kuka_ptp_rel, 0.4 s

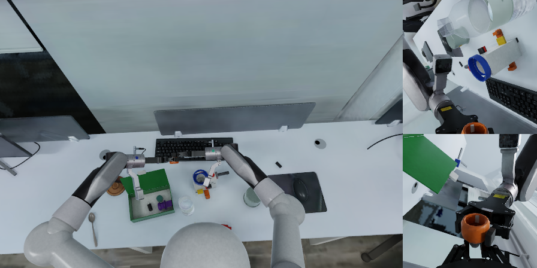R joints 65 17 -68 -50 -71 -48 -39, 522 113 260, 0 100 0, -37 0 93, 16. L joints -96 54 105 -80 49 -48 20, 502 122 254, 19 -87 -46, 32 50 -81, 41. Camera 55 -5 1252, 50 0 -87, -4 -100 -2

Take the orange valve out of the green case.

R: PTP_REL {A1 0.00, A2 -0.04, A3 0.00, A4 0.02, A5 0.00, A6 0.04, A7 0.12}
R: GRIP(0.0)
L: PTP_REL {A1 0.00, A2 0.00, A3 0.00, A4 0.03, A5 0.00, A6 0.02, A7 -0.06}
L: GRIP(53.7)
